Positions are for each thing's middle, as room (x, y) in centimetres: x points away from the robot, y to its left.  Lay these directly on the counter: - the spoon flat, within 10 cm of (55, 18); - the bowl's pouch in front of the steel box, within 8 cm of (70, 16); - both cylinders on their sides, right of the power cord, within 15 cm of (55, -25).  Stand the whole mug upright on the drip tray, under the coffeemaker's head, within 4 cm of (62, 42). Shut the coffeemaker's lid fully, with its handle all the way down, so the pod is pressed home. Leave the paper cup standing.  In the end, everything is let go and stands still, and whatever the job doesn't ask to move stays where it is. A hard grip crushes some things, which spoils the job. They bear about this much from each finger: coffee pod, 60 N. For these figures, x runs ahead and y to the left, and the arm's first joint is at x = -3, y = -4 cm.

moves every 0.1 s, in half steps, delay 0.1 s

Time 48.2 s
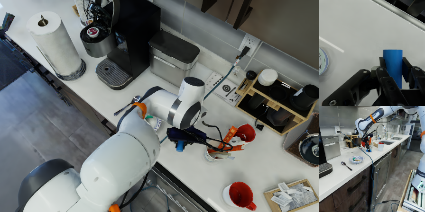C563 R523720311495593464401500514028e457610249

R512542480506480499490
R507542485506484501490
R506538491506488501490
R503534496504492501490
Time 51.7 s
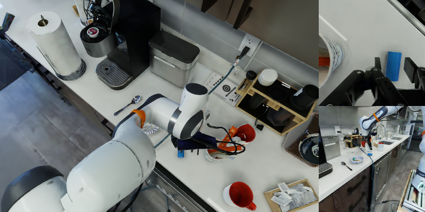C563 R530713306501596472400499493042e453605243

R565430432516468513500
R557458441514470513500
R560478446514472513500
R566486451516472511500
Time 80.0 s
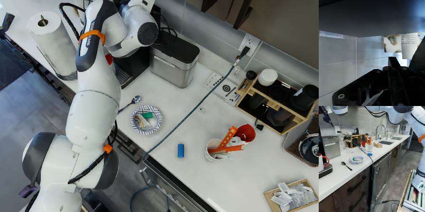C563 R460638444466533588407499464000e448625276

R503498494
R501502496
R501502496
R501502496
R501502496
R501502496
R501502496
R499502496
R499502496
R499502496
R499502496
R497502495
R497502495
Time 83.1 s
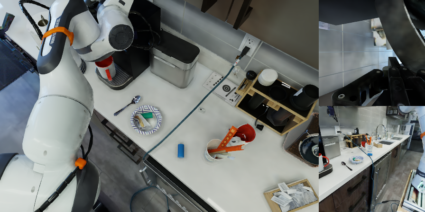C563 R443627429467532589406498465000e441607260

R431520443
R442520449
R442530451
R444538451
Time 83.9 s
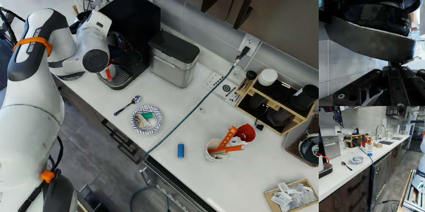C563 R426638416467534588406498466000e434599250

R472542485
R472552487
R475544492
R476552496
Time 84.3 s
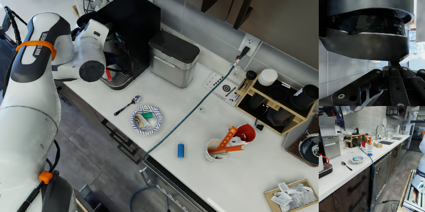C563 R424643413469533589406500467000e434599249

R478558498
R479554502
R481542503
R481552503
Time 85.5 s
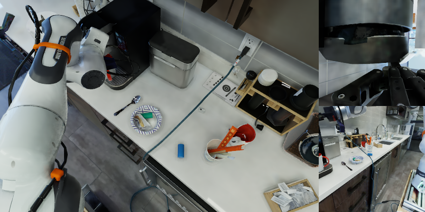C563 R424647413469529590406502467000e437600250

R500500500500500500500
hold
R500498500
hold
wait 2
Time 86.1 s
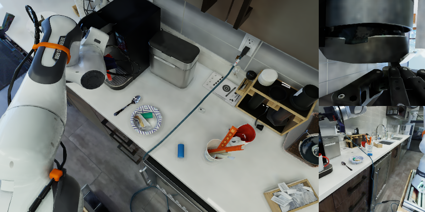C563 R424647413469530590406502467000e437600250

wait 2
R504464499
R509428494
R520422467
R524420443
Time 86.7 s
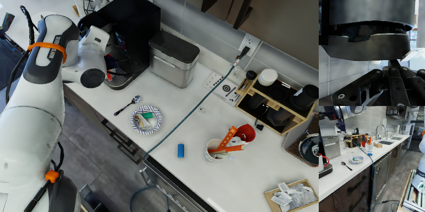C563 R426645412470531590405502468000e434599248

R530434422
R520450434
R517460430
R513462425
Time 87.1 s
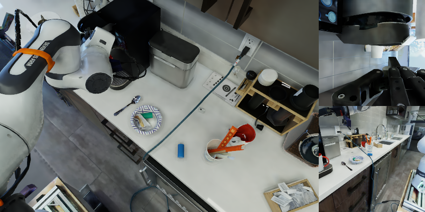C563 R432640403469531590406501467000e420594239

R517458418
R510454435506498499500
R510470445499494496514
R506490452489488492500
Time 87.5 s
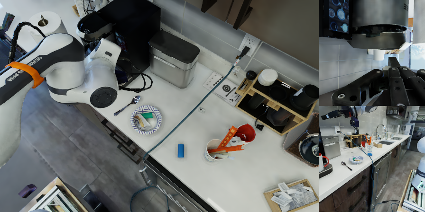C563 R438642391471534590405501469001e404592234

R507502461485484491500
R514516466482480489495
R517524471480480488494
R518528477479478490495
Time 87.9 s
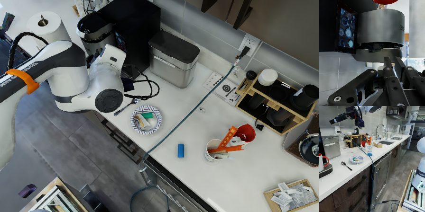C563 R444648383471546584406504465010e400593233

R520530479479478490500
R521532483477478490500
R521530487479478492500
R520532489479478492508
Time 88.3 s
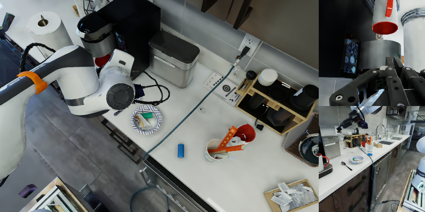C563 R450660375470561573409505459008e403593234

R521530494479476492508
R521526498481476493507
R524522500481476493500
R526522503481478495500
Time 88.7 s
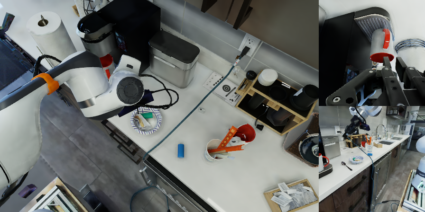C563 R457672368471575559412504452016e409592235

R526520505481478495500
R528522505481478495508
R530524505481478495508
R529522507482480497506
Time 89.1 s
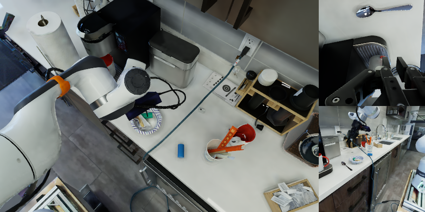C563 R463683362474586544416503445021e418593236

R533526506482480497515
R535528506480480496515
R533528508480482498513
R535532508480482498500
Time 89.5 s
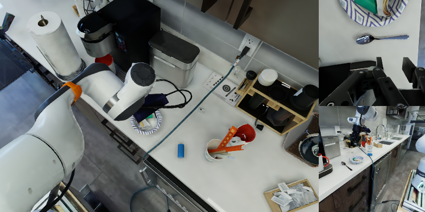C563 R470692356479594528421500439038e429594237

R537538507478482496500
R537540507478484496500
R537544507478484496500
R537542509478486496500
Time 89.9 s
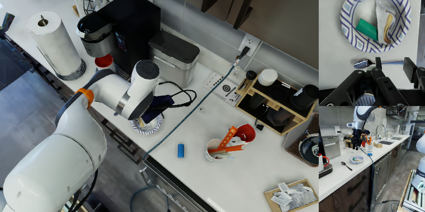C563 R477702350483598512425496434040e440597239

R534538512480486496500
R527528517484488497500
R523522520488490500500
R520514522490492500500
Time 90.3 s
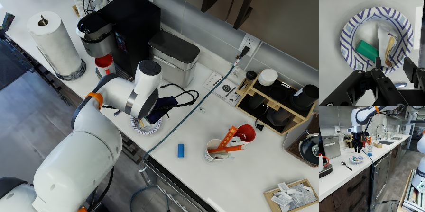C563 R482710346488599500428491431040e447601242

R518510524492494501500
R516506525494494501500
R514504527496496501500
R512502526496496501500
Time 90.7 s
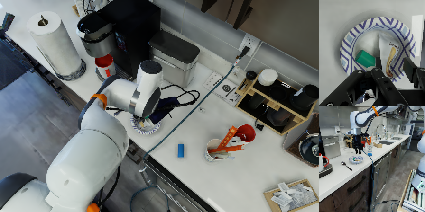C563 R484714344490599494430489430040e449603244

R512502526496496501500
R512504526496496501500
R509500528
R505498529
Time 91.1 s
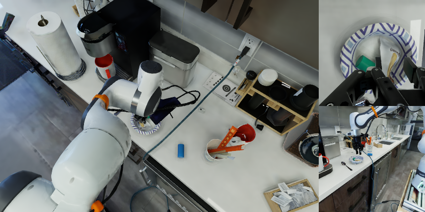C563 R486715343492599491431488429040e451604245

R505494531
R502490533
R502490533
R502490533
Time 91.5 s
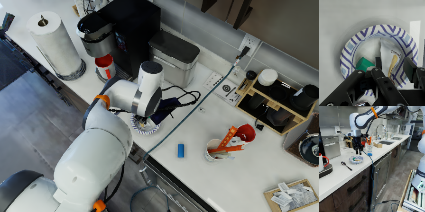C563 R486716343492599490431487429040e451605245

R503490531
R506490525
R509492516
R507494507
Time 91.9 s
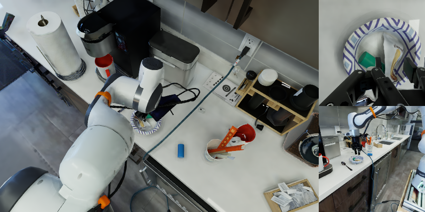C563 R486716346490599490431486428040e453606247

R504496501
hold
R498498498
R498498498
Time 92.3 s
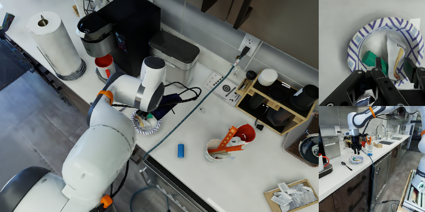C563 R487715347490599491431487429040e453607248

R498498498
R499498496
R499498496
R499498496
R499498496
R499498496
R499498496
R499498496
R499498496
R499500496
R499500496
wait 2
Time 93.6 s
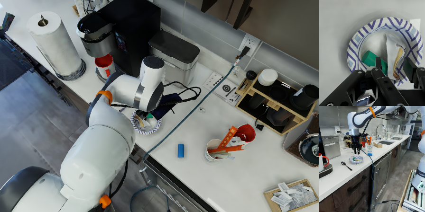C563 R486715347491599491431487429040e453607247

hold
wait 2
R496512497490500510500
R491524494480500519500
R488536498472500530500
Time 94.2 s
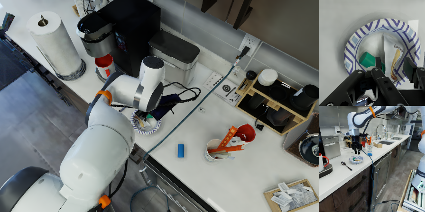C563 R486715345490599488432484429040e454607248

R488548512467502537500
R487560518474502534500
R488564522483502525500
R490562521491502519500
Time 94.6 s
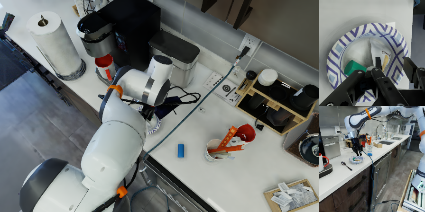C563 R483720341477594473435465433040e459614253

R491548515494502513500
R494534513494502509500
R496526511495502505500
R496524511
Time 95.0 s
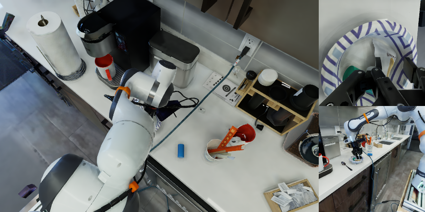C563 R482726341471591470437459434040e463620256

R496526511
R496528509
R496526509
R496526509
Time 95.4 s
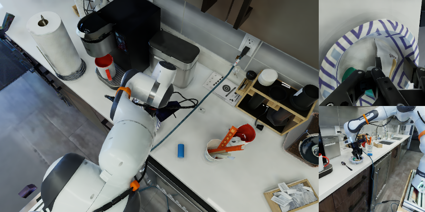C563 R481728341471591470437458434040e464620257

R498522510
R498520512
R500518512
R500518512
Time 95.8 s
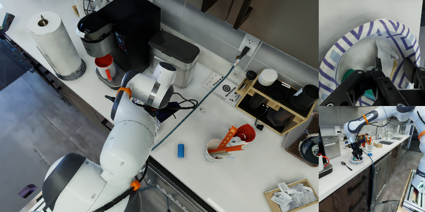C563 R481729341470590469438457435040e464621257

R500518512
R500518512
R500516512
R502510513
R504504511
R505502509
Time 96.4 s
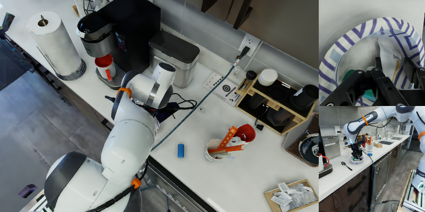C563 R480731341470590469438457435040e464622258

R503502505
hold
hold
R500502498500500500460
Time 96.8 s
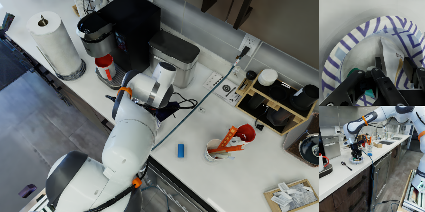C563 R480731342470590469437457435040e465623259

R500502498500500500460
R500502498500500500463
R500500498500500500473
R500498500500500500479
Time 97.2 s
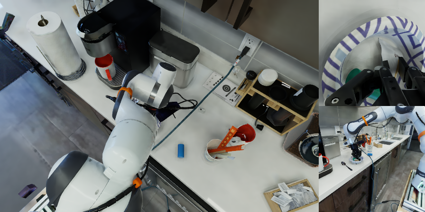C563 R481731342470590469437457435021e465623259

R500498500500500500479
R500498500500500500479
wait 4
R502470502
R505442505
R504410503
R498386498
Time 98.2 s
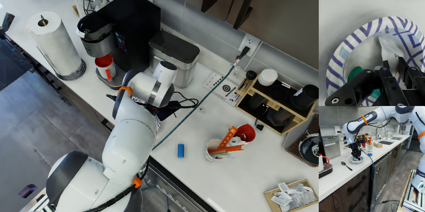C563 R482729343471591470436458435020e464622259

R491404494
R487432492
R484462489
R484482489499498506490
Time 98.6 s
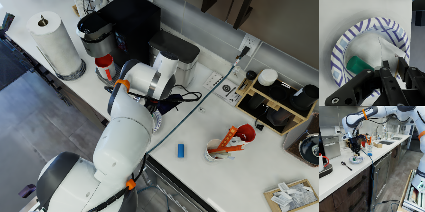C563 R484718344473591470435460435020e462619258

R481486491499498508490
R481488491499498508490
R485488491499498506490
R491490492
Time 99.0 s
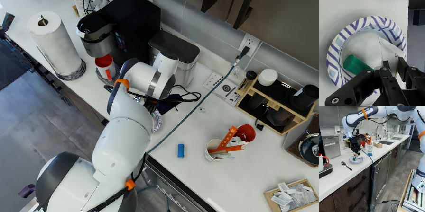C563 R482717344471591469436458436020e462619258

R497490495
R499492496
R501496496
hold
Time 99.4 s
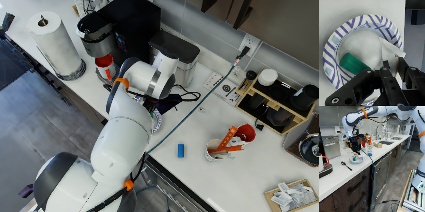C563 R481715343470590469437457435020e461618257

hold
R500504498
R500504498
R500504498
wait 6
R507494532509496494490
R511486561516492489490
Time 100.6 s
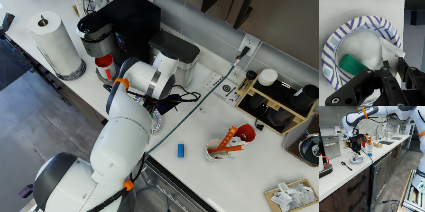C563 R481715343470590469437457435020e461618257

R512486559514492488490
R520486573515490482490
R525490586518490479490
R531492601522488478490
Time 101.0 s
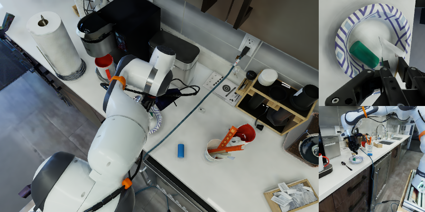C563 R482714350475594476437465430020e460618258

R526496582515490482490
R528508584515490482490
R532520593518490481490
R536530608522488480490
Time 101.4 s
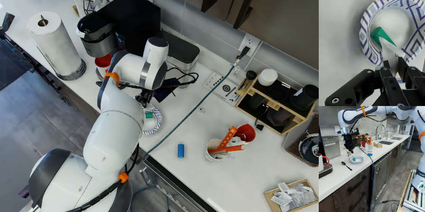C563 R484712361484597484438478425020e459619261

R529528586517490485490
R528540584517490485490
R530548583517490483490
R530552581518490481490
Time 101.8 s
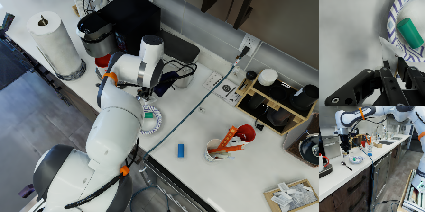C563 R486715372492599493441490420020e459621264

R523556567513492486490
R517556552508494491490
R517550540505498493490
R516538533503498494490
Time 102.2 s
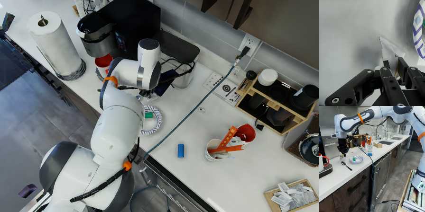C563 R488722379497600499444498417019e459625267

R515532527
R514530525
R512530524
R512532522
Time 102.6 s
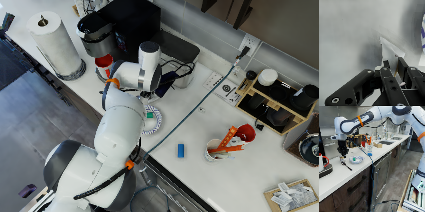C563 R488725379498600500444498417019e460627268

R512532522
R512532522
R510530522
R510524522
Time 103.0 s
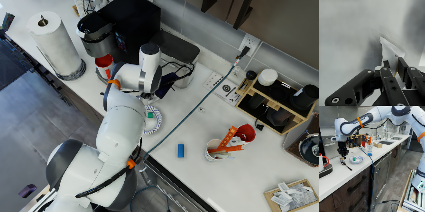C563 R488728380497600500444498417019e460628268

R511518520
R511514520501500494523
R511514520501500494523
R511514520501500494523
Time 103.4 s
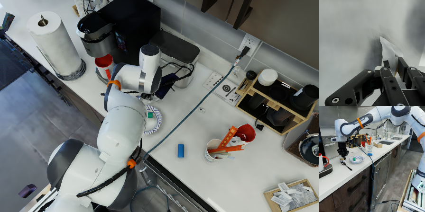C563 R488729380498600500444499417023e461628269

R509512518501500496514
R506510513
R505506509
R504502503
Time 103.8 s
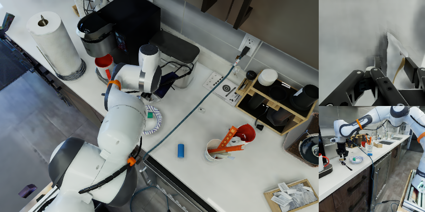C563 R489731382500600500445500416042e460630270

hold
hold
R498498498
R497498495
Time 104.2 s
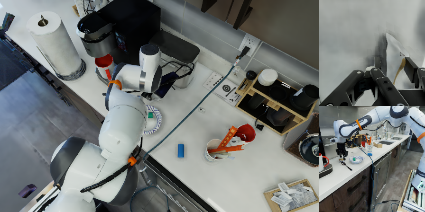C563 R490731383500600501444500417042e460631271

R497498495
R497498495
R497498495
R497498495
R497498495
R497498495
R497498495
R497498495
R499498496
R499498496
R499498496
R499498496
R499498496
R499498496
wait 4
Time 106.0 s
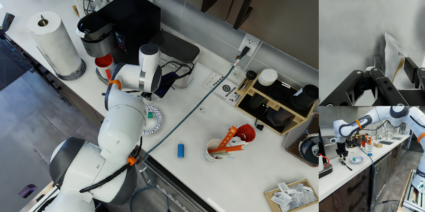C563 R490731382500600500444500417042e460630271

hold
R501466496
R501430494
R498422477504488499500
R493424462508476499500
R487450439512462500500
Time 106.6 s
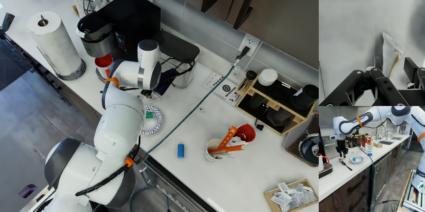C563 R490723381502600501446502416042e459626268

R485474422516454501500
R485488414520450500500
R484494410520448500500
R482490409521448498500
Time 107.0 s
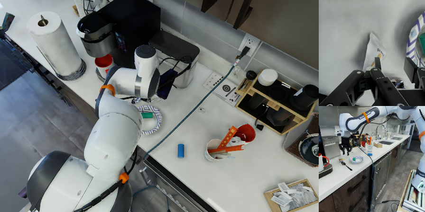C563 R489718372501600508465507407042e458616257

R481486413521448496500
R487486439517462497500
R489484447515466497500
R491482460517468497500
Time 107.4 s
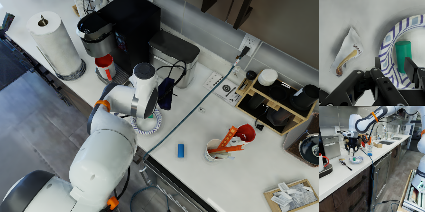C563 R487718360499599514486514402042e455607245

R491480468517470497500
R497480473517474497500
R500480480515478497500
R500480488513480496500
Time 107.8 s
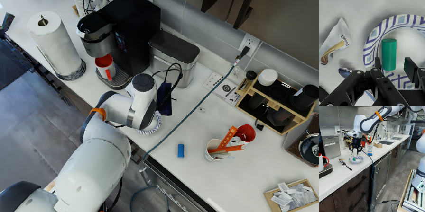C563 R485717353498598518499518402042e452603239

R501480494513482498500
R502478498514484499500
R504476501514486499500
R506476501514486499500
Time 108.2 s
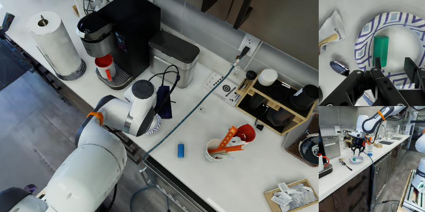C563 R484717349497598520507520402042e449601237

R507478507513490498500
R507478516513492498500
R506478521511494498500
R506478523511496498500
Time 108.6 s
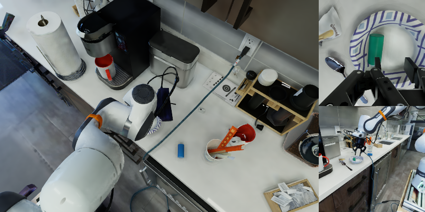C563 R484717346496598521511521403042e448599235

R508476526511496498500
R510476526511496498500
R509480520508498499500
R508486514506498501500
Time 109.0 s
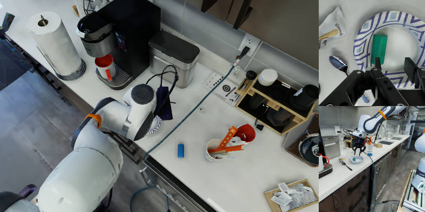C563 R484716348497597524512524404042e447599235

R505490509
R503494507
R501496506
R499498504
